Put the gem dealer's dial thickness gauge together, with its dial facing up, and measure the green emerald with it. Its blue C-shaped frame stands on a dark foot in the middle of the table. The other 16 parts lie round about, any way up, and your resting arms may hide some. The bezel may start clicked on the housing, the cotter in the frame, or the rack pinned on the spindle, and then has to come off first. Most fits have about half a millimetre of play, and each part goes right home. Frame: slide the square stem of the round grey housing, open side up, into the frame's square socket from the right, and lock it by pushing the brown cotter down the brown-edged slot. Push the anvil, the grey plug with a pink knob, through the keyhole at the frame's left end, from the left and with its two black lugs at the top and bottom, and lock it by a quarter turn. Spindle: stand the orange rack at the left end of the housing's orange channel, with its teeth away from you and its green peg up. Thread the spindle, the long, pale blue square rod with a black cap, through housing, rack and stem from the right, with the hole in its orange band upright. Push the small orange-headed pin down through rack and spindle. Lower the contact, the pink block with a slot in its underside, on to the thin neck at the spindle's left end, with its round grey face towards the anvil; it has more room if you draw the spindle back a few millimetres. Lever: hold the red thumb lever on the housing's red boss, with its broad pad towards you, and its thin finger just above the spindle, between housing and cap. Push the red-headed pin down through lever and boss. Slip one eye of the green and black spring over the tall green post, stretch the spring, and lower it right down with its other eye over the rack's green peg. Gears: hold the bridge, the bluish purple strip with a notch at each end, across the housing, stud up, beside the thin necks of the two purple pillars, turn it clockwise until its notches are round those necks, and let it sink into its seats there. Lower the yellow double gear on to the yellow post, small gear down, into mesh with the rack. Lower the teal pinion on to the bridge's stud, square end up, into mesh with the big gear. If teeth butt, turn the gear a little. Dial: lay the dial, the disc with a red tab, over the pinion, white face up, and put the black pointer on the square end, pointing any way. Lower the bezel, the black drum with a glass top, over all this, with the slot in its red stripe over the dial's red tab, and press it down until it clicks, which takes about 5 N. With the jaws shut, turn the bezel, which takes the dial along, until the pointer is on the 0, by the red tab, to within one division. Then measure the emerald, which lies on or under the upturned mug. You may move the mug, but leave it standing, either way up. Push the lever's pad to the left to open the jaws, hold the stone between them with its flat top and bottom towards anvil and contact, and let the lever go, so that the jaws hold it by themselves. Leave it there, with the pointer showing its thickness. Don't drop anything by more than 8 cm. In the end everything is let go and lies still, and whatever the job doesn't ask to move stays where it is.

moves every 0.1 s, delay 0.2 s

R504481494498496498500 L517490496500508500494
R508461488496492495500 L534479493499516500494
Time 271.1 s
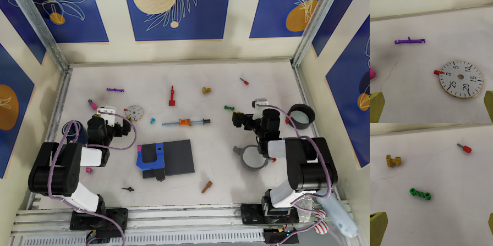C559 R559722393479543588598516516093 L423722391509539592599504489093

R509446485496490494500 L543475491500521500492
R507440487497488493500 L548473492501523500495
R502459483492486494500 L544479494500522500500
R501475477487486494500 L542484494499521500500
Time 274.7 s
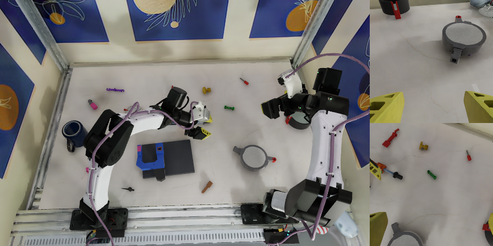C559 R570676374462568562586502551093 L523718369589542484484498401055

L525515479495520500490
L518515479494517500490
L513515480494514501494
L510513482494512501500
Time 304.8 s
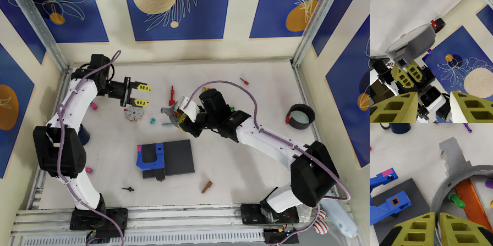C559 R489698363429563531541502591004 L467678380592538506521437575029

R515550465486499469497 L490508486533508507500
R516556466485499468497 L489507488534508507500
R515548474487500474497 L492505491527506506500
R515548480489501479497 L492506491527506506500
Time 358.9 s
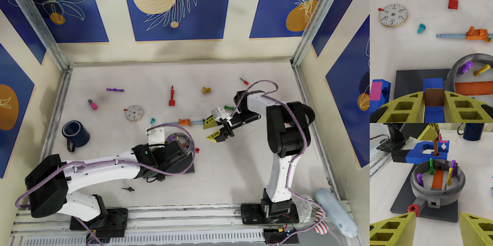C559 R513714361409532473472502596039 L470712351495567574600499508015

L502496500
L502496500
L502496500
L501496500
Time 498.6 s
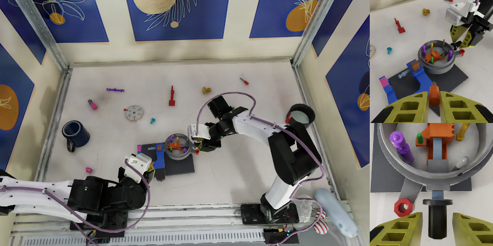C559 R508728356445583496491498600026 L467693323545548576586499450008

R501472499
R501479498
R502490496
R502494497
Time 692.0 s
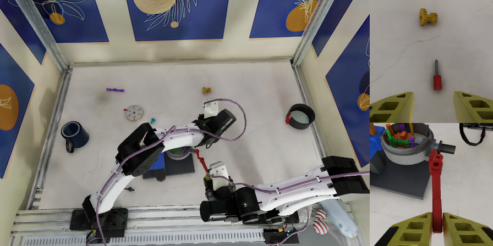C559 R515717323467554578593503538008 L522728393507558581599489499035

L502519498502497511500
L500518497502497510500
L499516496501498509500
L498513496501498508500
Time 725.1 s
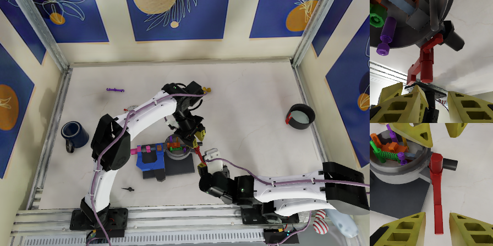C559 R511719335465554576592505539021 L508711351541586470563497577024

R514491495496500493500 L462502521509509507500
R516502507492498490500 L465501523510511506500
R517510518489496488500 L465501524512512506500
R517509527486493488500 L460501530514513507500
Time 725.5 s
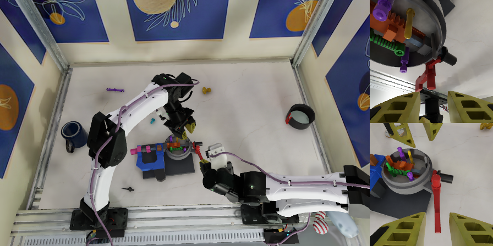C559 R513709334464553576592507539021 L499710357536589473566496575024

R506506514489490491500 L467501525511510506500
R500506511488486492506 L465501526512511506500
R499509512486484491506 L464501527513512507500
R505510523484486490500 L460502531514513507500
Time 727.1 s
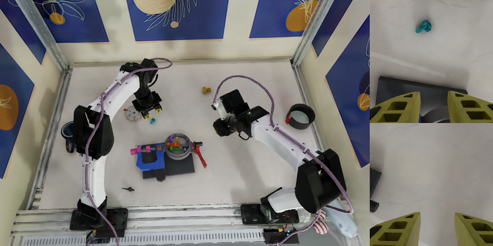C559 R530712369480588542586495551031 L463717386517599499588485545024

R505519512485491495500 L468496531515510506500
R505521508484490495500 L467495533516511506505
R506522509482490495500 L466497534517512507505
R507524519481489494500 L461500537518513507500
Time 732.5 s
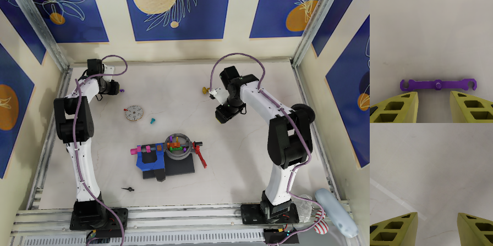C559 R535720383488598513576501564035 L410738438508583555599499487028

L504506504
L504505504
L504504503
L504502502
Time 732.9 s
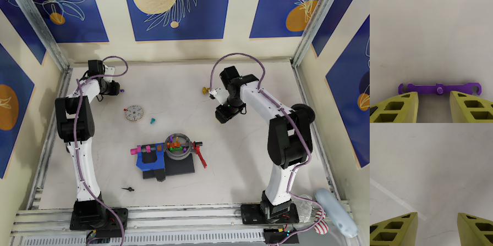C559 R535720383488598513576501564035 L410740439508583555599499487028

L504501502
L504501502
L504501502
L504501501
L504501501
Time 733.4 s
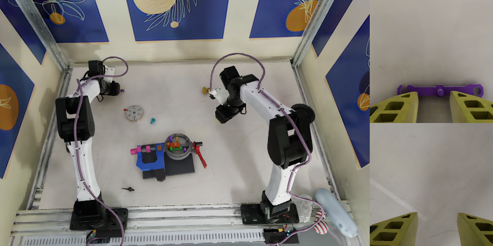C559 R535720383488598513576501564035 L410741439508583556599499487028

L504500501
L503500500
hold
hold
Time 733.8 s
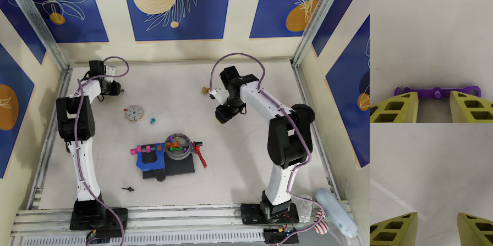C559 R535720383488598513576501564035 L411741439508583556599499486028

L498500500
L498500500
hold
L499500500500501501471
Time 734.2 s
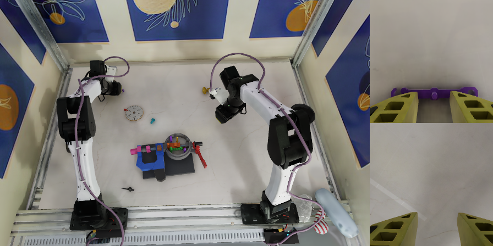C559 R535720383488598513576501564035 L412741439509583556599499486028

L499500500500501500471
L499500500500501500490
hold
hold
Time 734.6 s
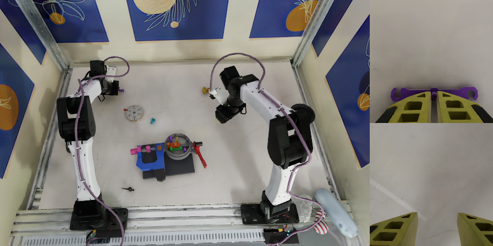C559 R535720383488598513576501564035 L412741439509583556599499486004

hold
L503485497
L508470494500502501497
L520469487499506501497
L534468480500509501497
L543467476501512501497
L547469472501513501497
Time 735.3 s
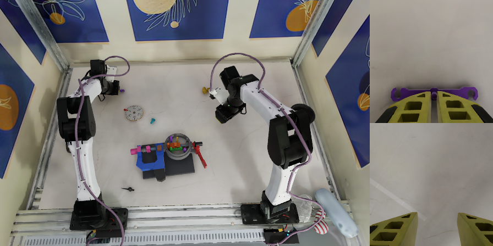C559 R535720383488598513576501564035 L413740438509583554599498485004

L546474472501513500497
L543479471501513500497
L543481471501513500497
L544480473502513499497
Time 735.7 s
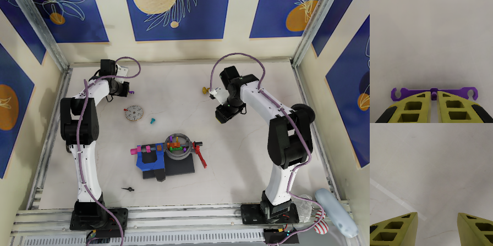C559 R535720383488598513576501564035 L427736432514584552597499474004

L546478476503514498497
L546478476504514498497
L545478475504514498496
L545480474503513498496
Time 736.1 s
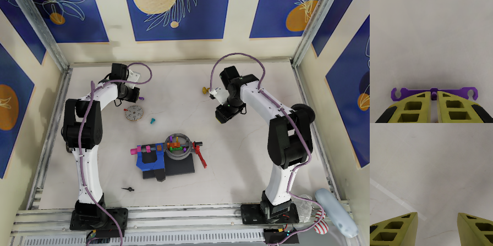C559 R535720383488598513576501564035 L440736424520585548593499463004

L545480474503513498496
L545482474503514498496
L544483473503514498496
L544484473503514498496
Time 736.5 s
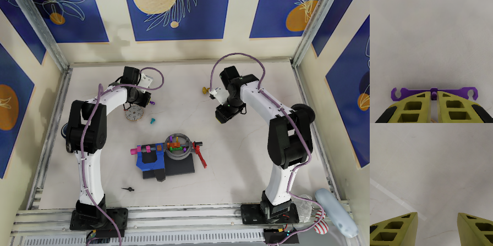C559 R535720383488598513576501564035 L452735419524586546589499454004

L543485472503513497496
L543485472503513497496
L543485472503513497496
L543486473503513497496
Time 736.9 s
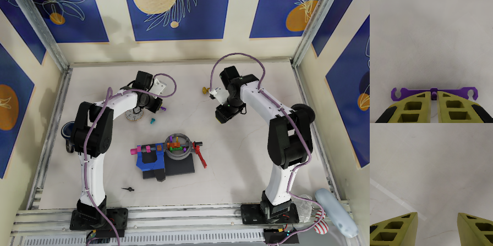C559 R535720383488598513576501564035 L465735412530586542582499443004

L543486473502513497496
L540489474502513497496
L534491476502511497496
L528493480502510497496
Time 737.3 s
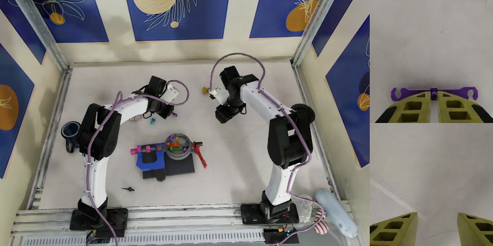C559 R535720383488598513576501564035 L478736405535586538575499434004

L522496482501508498496
L516497484500507498496
L510502487500505498496
L507505489500504499496
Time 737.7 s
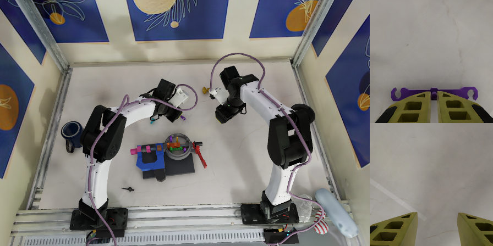C559 R535720383488598513576501564035 L489736400539585536569500427004

L505509489499504499496
L504510488499504499496
L503513488498503500496
L502516488498503500496
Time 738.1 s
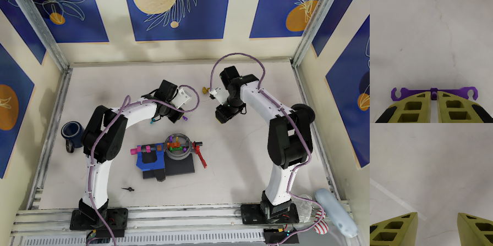C559 R535720383488598513576501564035 L490735400540584537568500426004

L502517488498503500496
L502516488498503500496
L502513489498503500496
L502509489498503500496
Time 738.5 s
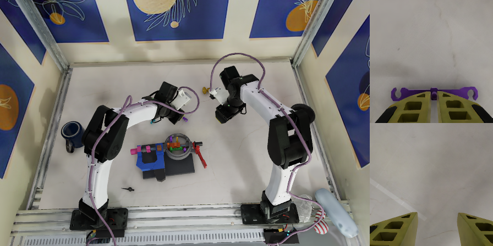C559 R535720383488598513576501564035 L491738399541583537567500426004

L502507489498503500496
L502507488498503500496
L502508488498503500496
L502506489498503500496
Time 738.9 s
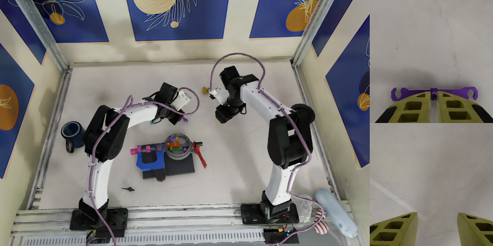C559 R535720383488598513576501564035 L491739399541583537567500426004

L502501494
L501498498
L500498499
hold
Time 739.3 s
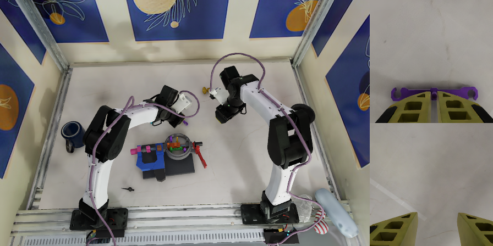C559 R535720383488598513576501564035 L491741397541584535566499425004

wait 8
L500499499
L500500499
L500500499500500500514
L500500500500500500505
hold
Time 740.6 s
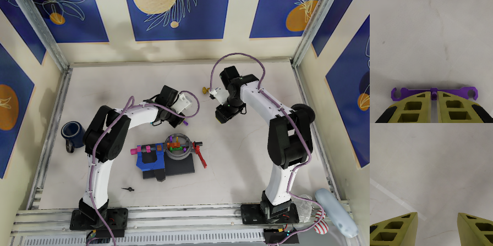C559 R535720383488598513576501564035 L491741397542584535565499424004

hold
hold
hold
hold
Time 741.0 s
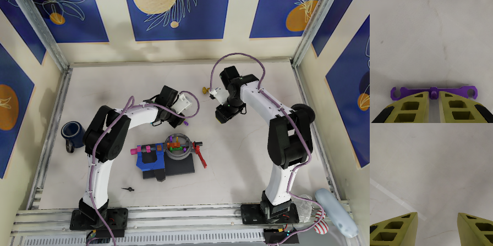C559 R535720383488598513576501564035 L491741396542584534565499424007

L499499501500500500508
L499499501500500500508
L499500501500500501505
L499500501
L499499501
L499499501
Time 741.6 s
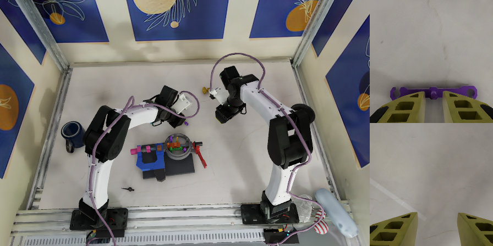C559 R535720383488598513576501564035 L491741396542584534565499424015

L499491500
L498482499
L497468496501499500500
L497453496503498499500
L499452500505498498500
L499453492507496496500
L499460483507494496500
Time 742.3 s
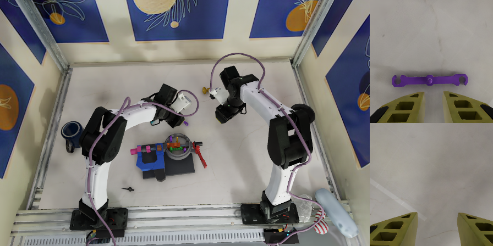C559 R535720383488598513576501564035 L490735394541585533565498424015

L497464474508492495500
L498467470509489494500
L498468472512487492500
L498468474514486491500
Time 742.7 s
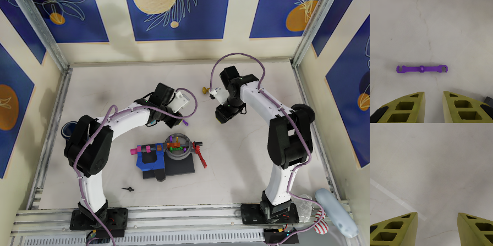C559 R535720383488598513576501564035 L489724386543582538566500425015

L498469475515485490500
L498469476516483489500
L498471477516483488500
R485501504 L496474478516483488500
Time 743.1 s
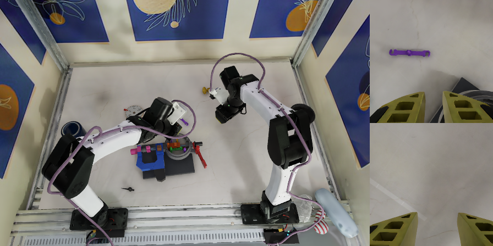C559 R535720383488598513576501564035 L487717372543576548571504430015

R471503508 L495476479516482487500
R458504512 L494476478516481487500
R464506512 L496479490513484489500
R467513510497502499500 L495480490513484488500
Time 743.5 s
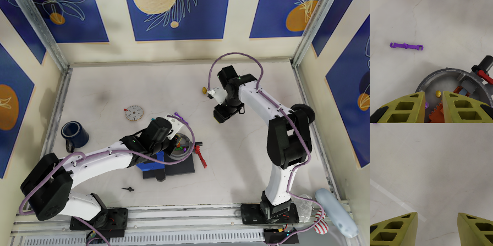C559 R531719384486598515576501565035 L487713359543567560577507437015

R467517511497504498500 L493482487514483488500
R459518514497503498500 L492485475515482487500
R467516509497503498500 L494483484512485488500
R468518507497503498500 L492484488512483487500
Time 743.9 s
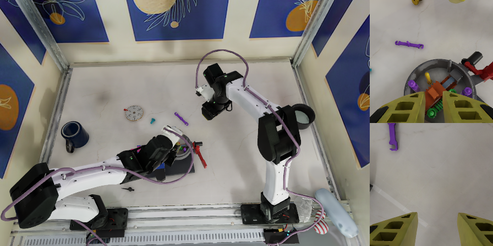C559 R520719388485598516575501566035 L486711351541559570582509444015

R469520508497503497500 L490486485513481486500
R461523512498503498500 L489490475514481486500
R469523507497502498500 L490489484511484487500
R470525505497503497500 L487491487512482486500
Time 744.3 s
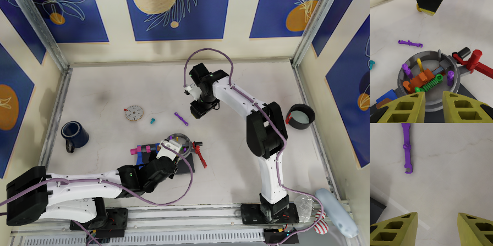C559 R509721391485598516575501566035 L486710341539550577586509450015

R471525507497503497500 L486495486512481486500
R467525510498503497500 L487501479513483487500
R470527506497502497500 L487504482511484489500
R482523500497502497500 L484507491510484491500
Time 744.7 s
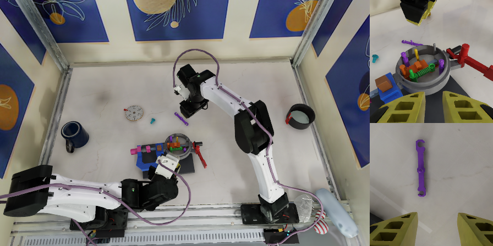C559 R499725394485598516575501566035 L485710332536540584590506458015

R493519498497502497500 L483508497509486493500
R498515499497503497500 L486508500508488494500
R499514499497502497500 L488506500507491495500
R499514499498502497500 L489506500507492496500
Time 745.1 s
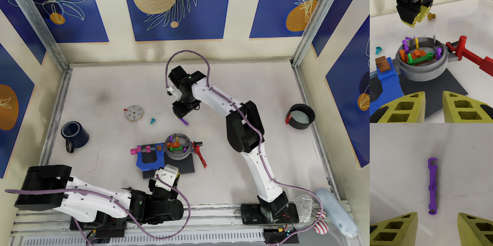C559 R493728395485598515575501566035 L484713327531533589594503466015

R498515500498502497500 L489506499506493497500
R498514500498501497500 L489507499506494498500
R498510499 L489506499506494499500
R498504498 L490504500507495499500
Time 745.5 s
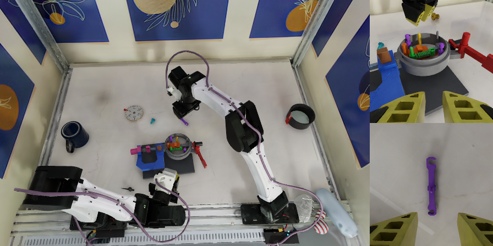C559 R494730395486598515576501565035 L484716326529531591595500469015

R499499499 L491501501507495499500
R499497500 L492498502506496499500
R500498501 L492496503506496499500
R500498501 L493496503506496500500
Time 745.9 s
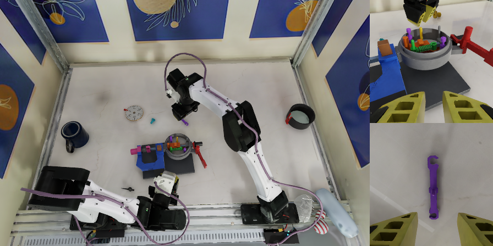C559 R493732394488598513576501564035 L483718325528530591596499471015

R500498501 L493496503506497500500
L493496503506497500500
L494497502505497500500
L495499502504498501500
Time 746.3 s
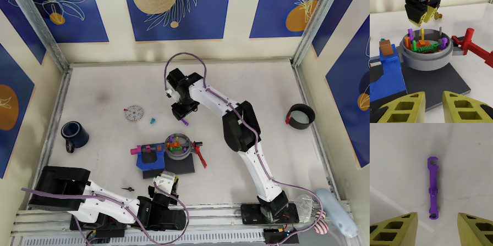C559 R493732395488598513576501564035 L483718325527529592596498472015

L496500501503499501500
L497500501
hold
hold
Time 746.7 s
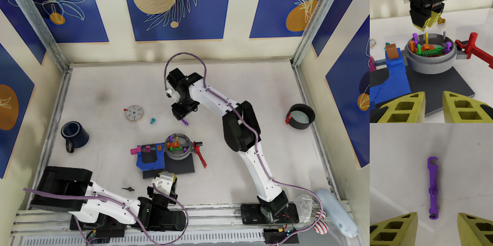C559 R493732395488598513576501564035 L482717326525525593597499474015

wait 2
R496504503502499502500
R492509507504499503500
R491514506504498503500
R492519504503498503500
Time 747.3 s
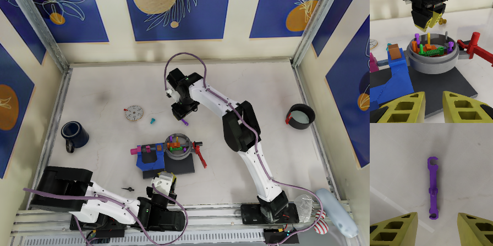C559 R493732395488598514576500564035 L481717326525524594597500474015

R493520502502498502500
R494518501
R493517502
R494518501
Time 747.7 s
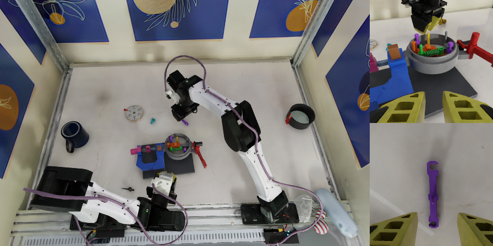C559 R492735396487598515576500564035 L481717326525524594597500474015

R494519501
R494521500
R495520499
R496521499
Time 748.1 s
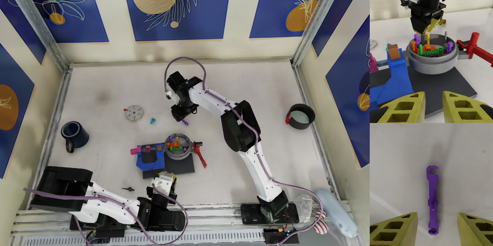C559 R492736396486598517576500564035 L481717326525524594597500474015

R496521498499498500500
R496520498
R497518497
R496516498
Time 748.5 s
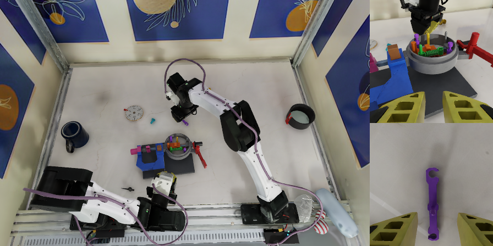C559 R492738397486598516576500564035 L481717326525524594597500474015

R496513498
R496513498
R496513498
R497512498
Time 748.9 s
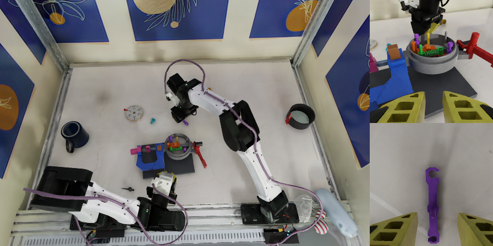C559 R492740396486598516576500564035 L481717326525524594597500474015

R497509498
R498504499
hold
hold
